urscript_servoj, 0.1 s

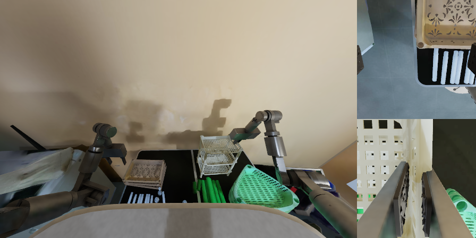R joints 151 -66 -99 -75 27 117 -1, 603 -455 350, 28 1 -96, 6 -100 1, 9. L joints -118 -87 106 -108 -12 134 -20, 474 431 292, -1 2 -100, -1 -100 -2, 94. Torso joints 415. Base. Camera 54 -2 947, 83 0 -56, 0 -100 0
servoj([2.6282, -1.1468, -1.7299, -1.3069, 0.4784, 2.0416, -0.0156]) # right
rq_move(231) # right
servoj([-2.0584, -1.5176, 1.8449, -1.8834, -0.2132, 2.3458, -0.3550]) # left
rq_move(0) # left
set_torso([0.415])
set_base([0.000, 0.000, 0.0000])

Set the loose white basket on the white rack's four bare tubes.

servoj([2.6282, -1.1468, -1.7297, -1.3061, 0.4786, 2.0404, -0.0216]) # right
rq_move(159) # right
set_base([0.000, 0.000, -0.0001])
